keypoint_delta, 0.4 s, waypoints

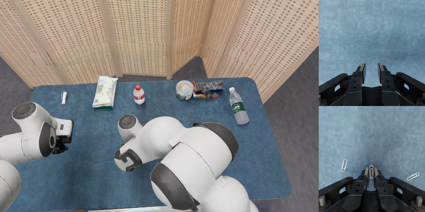R -111 1057 336, 1 100 0, 97 -1 25, 9. L -410 898 302, 0 100 0, 9 0 -100, 24. Camera 1084, 1 87 49, 100 -1 0

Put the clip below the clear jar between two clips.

R495503501493500500502501502 L500500500499500504500500495
